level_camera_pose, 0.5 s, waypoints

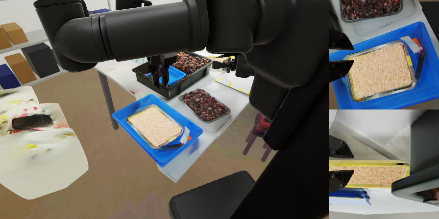R 420 628 1161, 3 51 86, 2 -86 50, 23. L -14 438 640, 7 100 3, -92 7 -39, 21. Camera 657, 0 67 74, 100 0 0
R605657540503551586502414550023 L496610410507600503408507461021

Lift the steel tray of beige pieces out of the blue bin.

R606655538502572570502430571044 L487620401506600503413507452022
